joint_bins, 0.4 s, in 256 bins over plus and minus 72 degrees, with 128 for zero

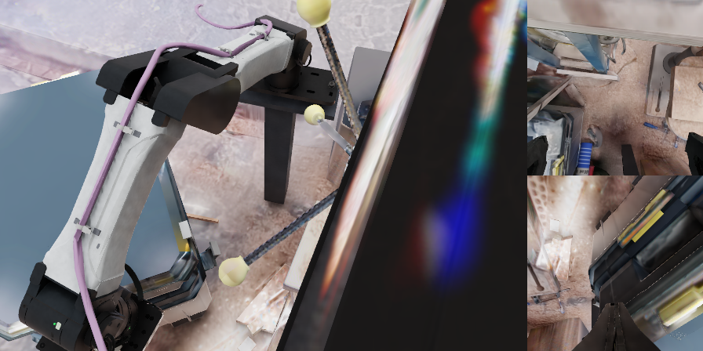R joints -13 149 121 -68 8 1, 443 -359 444, -15 -10 -98, -23 -96 13, 0. L joints 12 75 91 -79 5 12, 278 273 782, 47 1 -88, -2 -100 -2, 90. Camera 516 -141 1128, -45 -11 -89, -23 97 0

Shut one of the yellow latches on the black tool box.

136 162 150 137 163 109 0 128 128 128 128 128 128 255
